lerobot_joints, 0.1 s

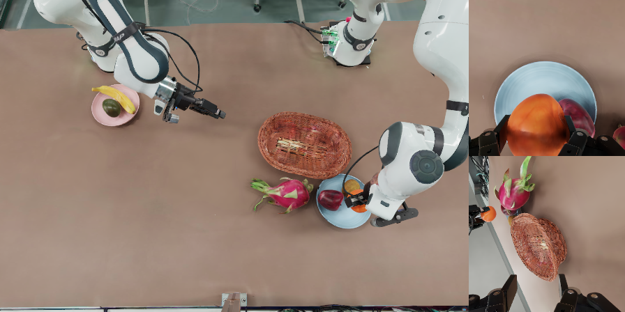R joints 47 8 -1 -134 122 149 -35, 387 -35 183, 18 83 -53, -42 -42 -80, 51. L joints -2 33 -10 -94 6 128 -28, 680 418 123, 0 -1 -100, 28 -96 1, 63. Camera 862 33 1045, -35 -2 -94, 1 100 -2
{"right_j1.pos": 47.3, "right_j2.pos": 8.3, "right_j3.pos": -1.2, "right_j4.pos": -134.3, "right_j5.pos": 122.2, "right_j6.pos": 148.8, "right_j7.pos": -35.1, "right_grip.pos": 59, "left_j1.pos": -2.0, "left_j2.pos": 33.1, "left_j3.pos": -9.7, "left_j4.pos": -93.5, "left_j5.pos": 6.3, "left_j6.pos": 128.3, "left_j7.pos": -27.8, "left_grip.pos": 74}

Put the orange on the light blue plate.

{"right_j1.pos": 50.3, "right_j2.pos": 20.9, "right_j3.pos": -1.5, "right_j4.pos": -124.9, "right_j5.pos": 135.6, "right_j6.pos": 143.1, "right_j7.pos": -60.4, "right_grip.pos": 58, "left_j1.pos": -1.7, "left_j2.pos": 41.6, "left_j3.pos": -8.9, "left_j4.pos": -87.1, "left_j5.pos": 7.1, "left_j6.pos": 129.9, "left_j7.pos": -26.0, "left_grip.pos": 28}
